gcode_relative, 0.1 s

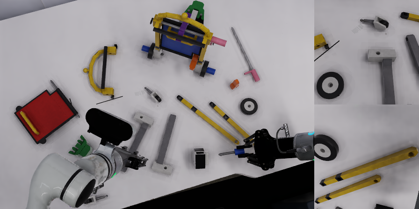R 233 -178 79, 22 65 -73, -97 9 -21, 14. L 305 80 55, 20 -28 -94, -64 -76 9, 25. Camera 163 50 978, 25 -7 -97, -27 -96 0

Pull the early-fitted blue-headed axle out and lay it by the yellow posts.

T1 G91 G1 X-4.8 Y-6.9 Z-9.3 A0.8 B2.9 C-3.3 S0.0
T2 G91 G1 X0.0 Y0.0 Z0.0 A0.0 B0.0 C0.0 S26.0
